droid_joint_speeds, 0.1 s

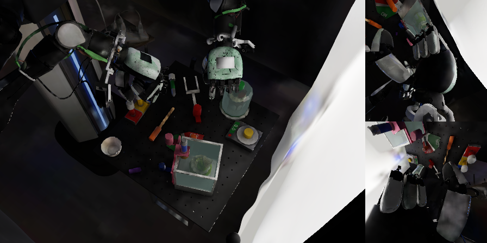R joints 25 -59 34 -32 -64 -41, 379 -90 250, -14 21 -97, -86 -52 1, 39, tips 42 106 68, 45 40 75, 24 75 5, 38 75 -8, 53 71 -22. L joints -7 -70 81 148 -39 -79, 497 79 193, -37 -32 -87, 66 -75 0, 37, tips 21 -104 76, 22 -42 78, 16 -73 12, 32 -74 0, 49 -73 -10. Camera 724 -396 902, -28 41 -87, 82 57 0

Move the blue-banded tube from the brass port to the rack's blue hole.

[0.10, -0.17, 0.68, 0.28, 0.19, -0.56, 0.55, 0.000, 0.000, 0.000, 0.000, 0.000, 0.000, 0.000, 0.000, 0.000, 0.000, 0.000, 0.000, 0.000, 0.000, 0.000, 0.00, 0.00, 0.00, 0.00, 0.00, 0.00, 0.54, 0.000, 0.000, 0.000, 0.000, 0.000, 0.000, 0.000, 0.000, 0.000, 0.000, 0.000, 0.000, 0.000, 0.000, 0.000]
